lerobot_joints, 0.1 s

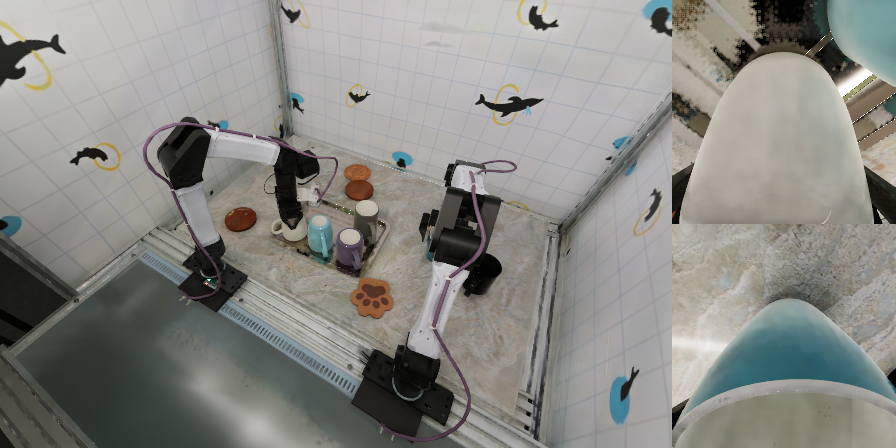R joints 9 123 103 -74 -1 -1, 392 -244 79, -7 -1 -100, 16 -99 0, 96. L joints -24 94 63 -61 0 21, 250 200 74, -3 1 -100, -68 -73 2, 73. Camera -249 -264 783, 58 34 -74, 51 -86 0
{"right_j1.pos": 9.1, "right_j2.pos": 122.8, "right_j3.pos": 102.5, "right_j4.pos": -73.9, "right_j5.pos": -0.6, "right_j6.pos": -0.7, "right_grip.pos": 100, "left_j1.pos": -23.8, "left_j2.pos": 94.1, "left_j3.pos": 63.1, "left_j4.pos": -61.1, "left_j5.pos": 0.1, "left_j6.pos": 21.0, "left_grip.pos": 77}

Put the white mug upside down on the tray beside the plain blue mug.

{"right_j1.pos": 8.9, "right_j2.pos": 121.4, "right_j3.pos": 101.8, "right_j4.pos": -71.6, "right_j5.pos": -0.7, "right_j6.pos": -0.9, "right_grip.pos": 100, "left_j1.pos": -23.9, "left_j2.pos": 94.5, "left_j3.pos": 64.0, "left_j4.pos": -60.5, "left_j5.pos": 0.4, "left_j6.pos": 20.3, "left_grip.pos": 59}
